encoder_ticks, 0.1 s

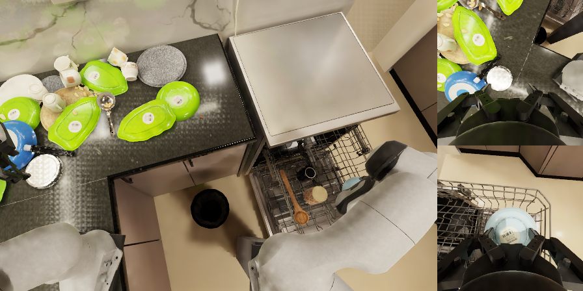R joints -41 71 -18 -113 -21 205 -3, 311 -775 -198, 15 -34 -93, -91 -42 0, 83. L joints 28 -30 16 -168 11 139 37, 244 518 185, 1 0 -100, -75 -66 -1, 85. Camera 100 -106 901, 33 2 -94, 7 -100 0
1585,2851,1848,763,1812,4381,2010,83,2367,1709,2227,142,2170,3625,2473,85

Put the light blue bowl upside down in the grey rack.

1583,2899,1852,810,1825,4386,2013,70,2367,1709,2227,142,2170,3625,2473,85
